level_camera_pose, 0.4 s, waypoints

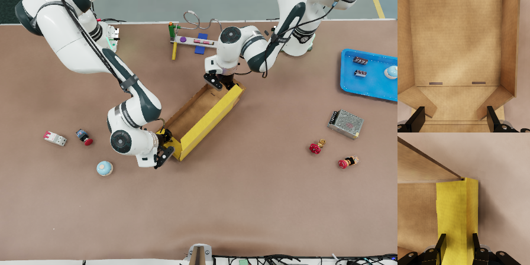R -151 992 316, 25 93 26, -63 36 -69, 40. L 105 985 585, 0 100 -1, -73 1 68, 85. Camera 1044, -1 94 35, 100 1 0
R462748329525593526437536431040 L526746396500600499427501568085

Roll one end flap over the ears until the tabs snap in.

R460750330505600505432507427039 L527748397500600500427500568085
